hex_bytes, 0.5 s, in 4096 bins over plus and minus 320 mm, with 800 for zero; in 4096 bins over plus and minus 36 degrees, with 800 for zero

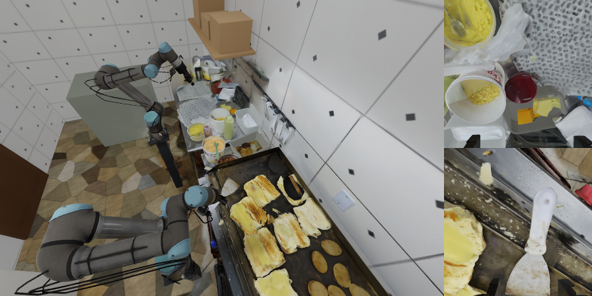R -13 873 378, 27 88 39, -84 2 55, 58. L -230 727 1247, 47 87 16, -31 -1 95, 88. Camera 1232, 0 78 63, 100 0 0

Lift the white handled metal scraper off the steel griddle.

83A81F82380F7EB82B56F800800800800800800000
